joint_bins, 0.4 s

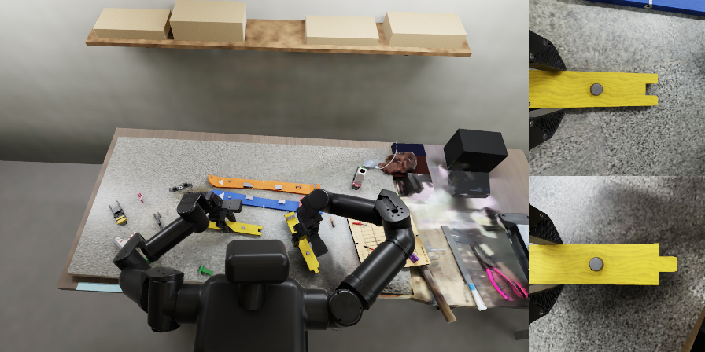R joints 82 -135 -61 -107 37 -46 51, 340 -176 37, 0 0 -100, -42 91 0, 44. L joints -34 44 -48 -110 -18 42 -79, 407 134 20, -3 -34 -94, -99 11 0, 44. Camera -151 -37 1344, 53 2 -85, 5 -100 0

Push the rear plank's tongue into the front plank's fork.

131 138 128 121 93 173 154 0 126 124 130 133 127 137 130 0
